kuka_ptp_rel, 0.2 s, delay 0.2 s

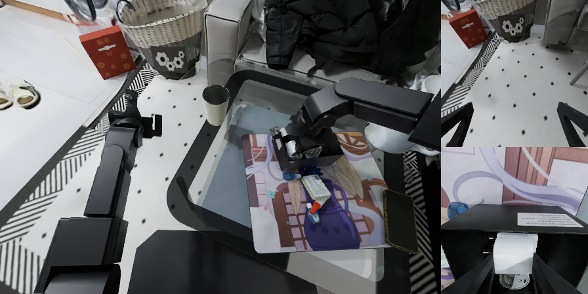R joints -58 38 86 -76 -39 53 55, 526 -216 59, -1 -1 -100, 98 18 -1, 41. L joints 6 -8 1 86 0 0 -36, 611 279 72, 83 11 -54, 3 -99 -15, 99. Torso joints 200. Base. Camera 216 23 581, 50 0 -87, 2 -100 2

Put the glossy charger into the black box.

R: PTP_REL {A1 0.06, A2 -0.15, A3 -0.38, A4 0.26, A5 0.04, A6 -0.29, A7 -0.26}
R: GRIP(29.3)
